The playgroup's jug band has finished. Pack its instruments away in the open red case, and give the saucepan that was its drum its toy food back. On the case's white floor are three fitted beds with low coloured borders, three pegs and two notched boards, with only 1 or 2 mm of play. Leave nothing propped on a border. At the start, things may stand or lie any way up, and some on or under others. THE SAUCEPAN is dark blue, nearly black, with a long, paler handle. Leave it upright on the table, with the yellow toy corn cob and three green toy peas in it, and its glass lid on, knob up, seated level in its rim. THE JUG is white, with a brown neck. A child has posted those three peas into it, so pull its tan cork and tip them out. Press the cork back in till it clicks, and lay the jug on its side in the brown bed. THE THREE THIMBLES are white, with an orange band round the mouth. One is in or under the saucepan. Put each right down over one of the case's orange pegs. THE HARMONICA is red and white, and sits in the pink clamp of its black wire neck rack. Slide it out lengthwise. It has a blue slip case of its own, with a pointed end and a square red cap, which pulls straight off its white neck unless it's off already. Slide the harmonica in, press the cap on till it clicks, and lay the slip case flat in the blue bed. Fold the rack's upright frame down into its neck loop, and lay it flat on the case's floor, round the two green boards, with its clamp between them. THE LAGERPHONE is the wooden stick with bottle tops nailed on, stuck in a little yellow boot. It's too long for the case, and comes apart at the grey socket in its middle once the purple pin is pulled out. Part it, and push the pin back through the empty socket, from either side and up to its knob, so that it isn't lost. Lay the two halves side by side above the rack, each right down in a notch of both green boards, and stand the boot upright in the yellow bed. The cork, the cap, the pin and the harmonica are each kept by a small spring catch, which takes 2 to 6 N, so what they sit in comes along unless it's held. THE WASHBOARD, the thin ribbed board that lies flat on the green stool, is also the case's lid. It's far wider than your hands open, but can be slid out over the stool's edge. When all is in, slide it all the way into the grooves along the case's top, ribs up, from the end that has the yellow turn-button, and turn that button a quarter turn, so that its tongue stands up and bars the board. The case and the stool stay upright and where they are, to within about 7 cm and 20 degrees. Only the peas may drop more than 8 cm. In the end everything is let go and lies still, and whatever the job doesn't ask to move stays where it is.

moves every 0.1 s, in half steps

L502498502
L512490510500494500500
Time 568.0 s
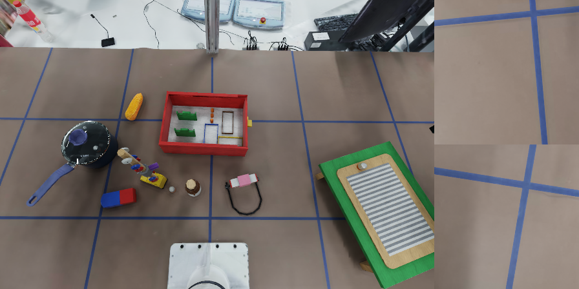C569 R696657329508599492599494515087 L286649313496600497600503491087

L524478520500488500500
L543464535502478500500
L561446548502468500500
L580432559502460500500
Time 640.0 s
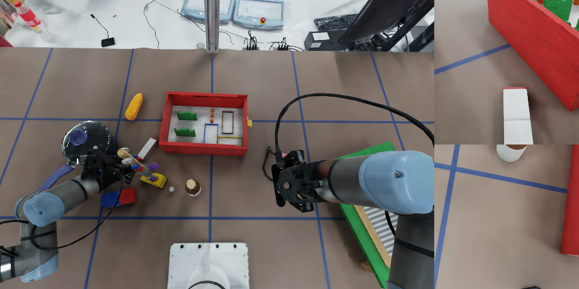C569 R548639281483597519488479597050 L425687307535571561587500450041

R500496500
hold
hold
hold
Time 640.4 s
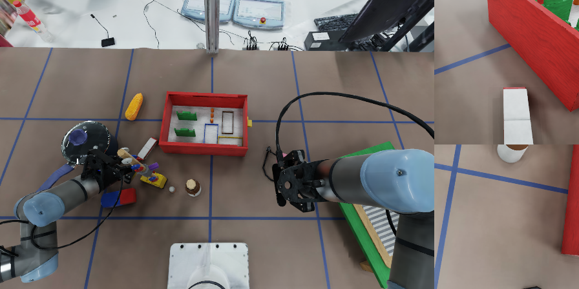C569 R548638281483597519488479597050 L425687307535571561587500450041

R502508502499502496500
R513534506492506489500
R532572510482516479500
R558614518469528465500
R581648524457542453500
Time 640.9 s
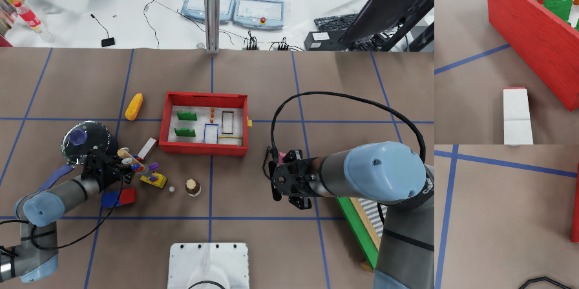C569 R551645282491599513492486599050 L425687307535571561587500450041

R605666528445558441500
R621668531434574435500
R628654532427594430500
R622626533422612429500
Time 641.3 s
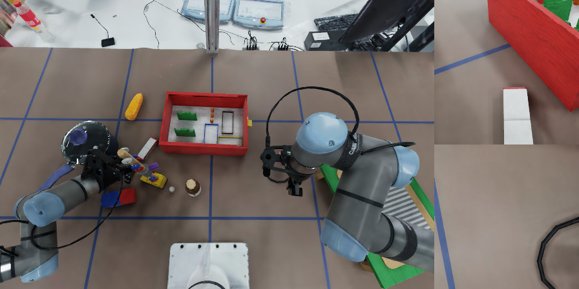C569 R563664285514599491514507599050 L425687307535571561587500450041

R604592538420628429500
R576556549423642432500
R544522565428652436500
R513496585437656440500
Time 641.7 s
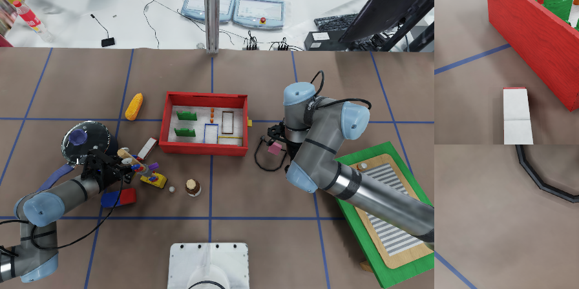C569 R576675291523579444572525565050 L425687307535571561587500450041

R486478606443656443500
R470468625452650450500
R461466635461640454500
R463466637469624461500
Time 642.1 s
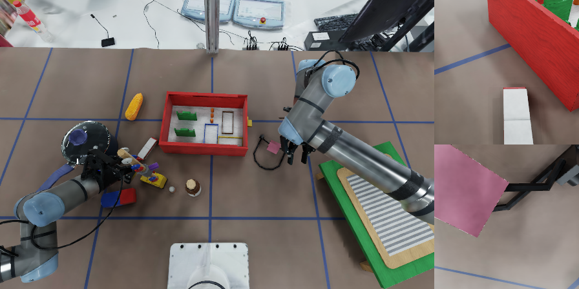C569 R573672304495562422599513505050 L425687307535571561587500450041

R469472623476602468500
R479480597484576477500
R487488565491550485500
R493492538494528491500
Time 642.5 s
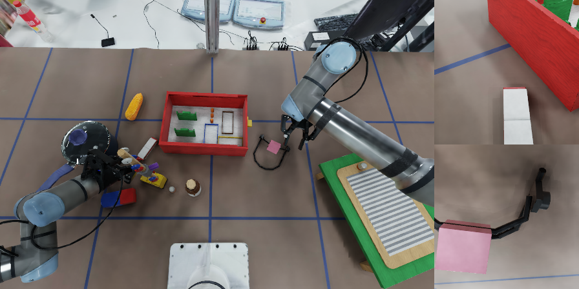C569 R570669316474558423595502469050 L425687307535571561587500450041

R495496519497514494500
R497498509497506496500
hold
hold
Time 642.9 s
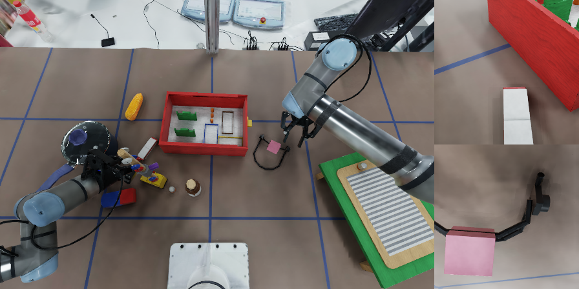C569 R570669318472558423594500465050 L425687307535571561587500450041

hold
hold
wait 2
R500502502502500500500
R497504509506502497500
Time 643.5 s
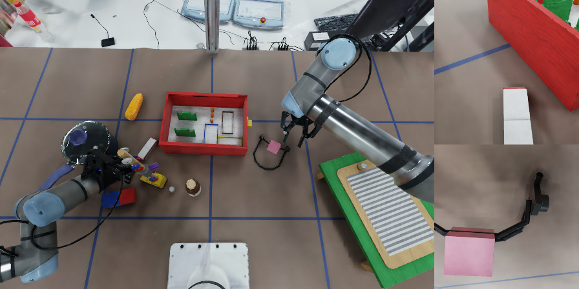C569 R570669318472558423594499465050 L425687307535571561587500450041

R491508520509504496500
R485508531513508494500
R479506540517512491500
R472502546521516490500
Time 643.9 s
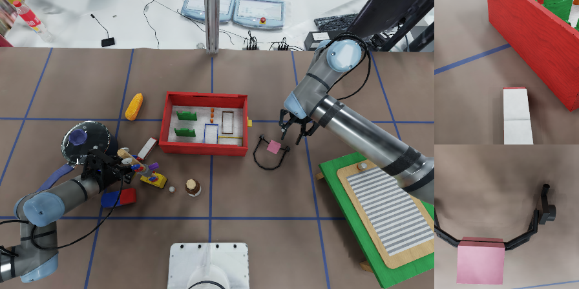C569 R568670321472562427593498463050 L425687307535571561587500450041

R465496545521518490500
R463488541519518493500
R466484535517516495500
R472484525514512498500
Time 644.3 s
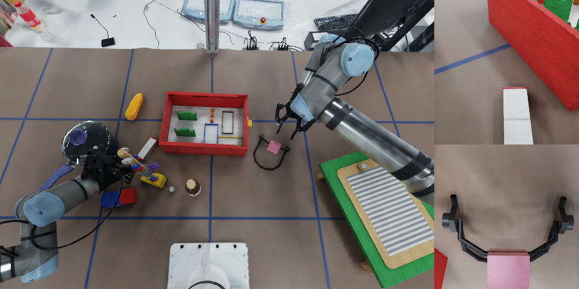C569 R564669327469569434590498456050 L425687307535571561587500450041

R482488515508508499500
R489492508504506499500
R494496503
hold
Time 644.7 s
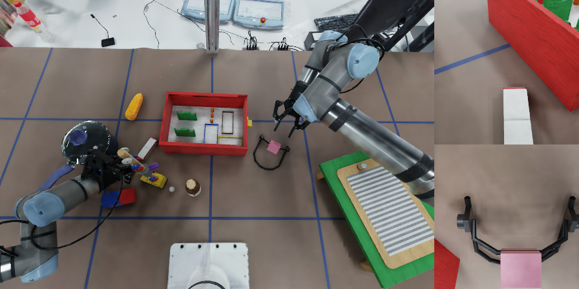C569 R562668328468571437589499454050 L425687307535571561587500450041

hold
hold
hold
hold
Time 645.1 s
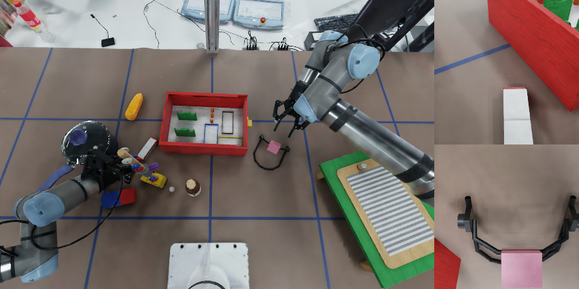C569 R562668328467571437588499453050 L425687307535571561587500450041

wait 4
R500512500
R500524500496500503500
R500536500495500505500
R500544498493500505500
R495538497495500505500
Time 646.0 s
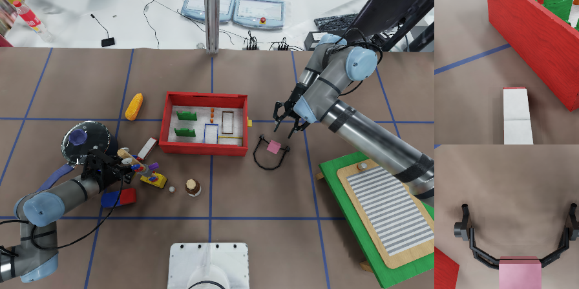C569 R562671328466569436588500453050 L425687307535571561587500450041

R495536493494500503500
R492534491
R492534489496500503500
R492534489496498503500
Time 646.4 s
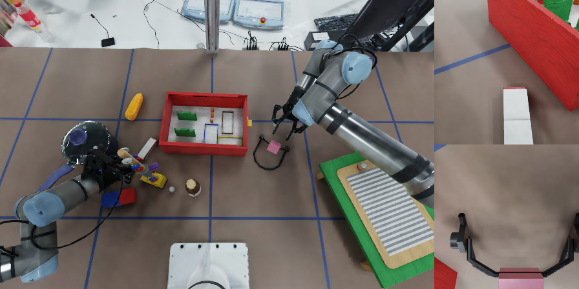C569 R562675328465568435588500453050 L425687307535571561587500450041

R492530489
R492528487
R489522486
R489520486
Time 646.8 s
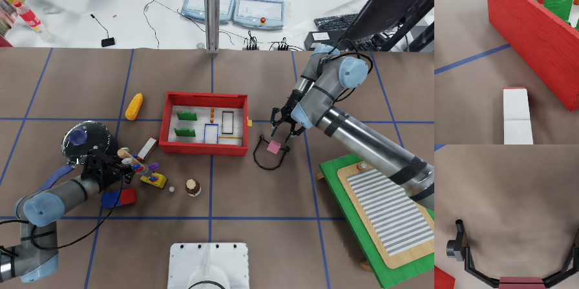C569 R562678327465567434588500453050 L425687307535571561587500450041

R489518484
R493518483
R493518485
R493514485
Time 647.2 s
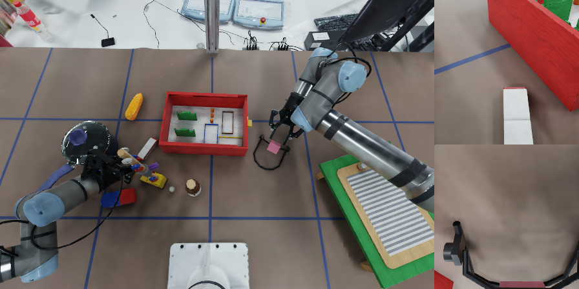C569 R561680325465567434588500453050 L425687307535571561587500450041

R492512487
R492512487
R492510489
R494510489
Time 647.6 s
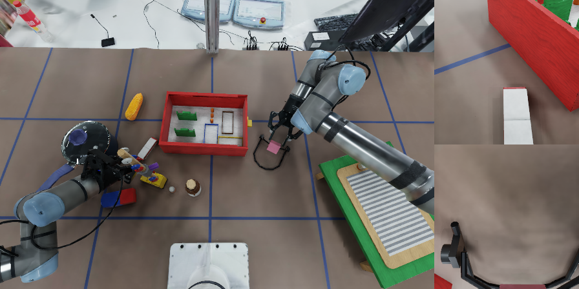C569 R560681324465567434588500453050 L425687307535571561587500450041

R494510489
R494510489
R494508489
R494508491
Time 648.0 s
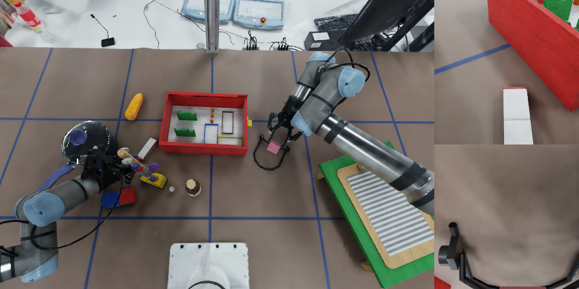C569 R560682324465567434588500453050 L425687307535571561587500450041

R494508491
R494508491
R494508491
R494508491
